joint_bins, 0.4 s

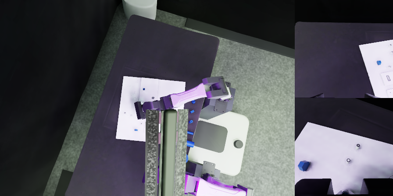R joints 27 116 75 -5 0 0, 446 -19 24, 63 33 -71, 46 -89 0, 9. L joints 0 72 71 -41 1 1, 334 245 212, 74 -2 -68, -3 -100 0, 73. Camera 382 144 1338, 5 -20 -98, -97 -25 1

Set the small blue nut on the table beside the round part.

128 112 147 93 128 128 0 128 128 128 128 128 128 253
